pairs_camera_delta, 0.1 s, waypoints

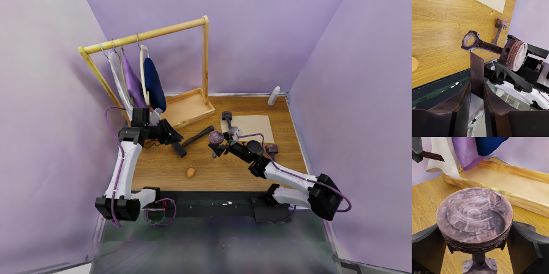R 44 12 827, -83 -52 23, 56 -72 41, 70. L -123 2 789, 68 -6 73, 60 -54 -60, 16. Camera 976, 0 -49 -87

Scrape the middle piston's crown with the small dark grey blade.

R: position x=+1 y=-1 z=-2 rotation rx=+0.8 ry=-0.2 rz=+1.2 grip=-40 | L: position x=-17 y=+12 z=+27 rotation rx=+10.8 ry=-0.3 rz=+13.0 grip=-16
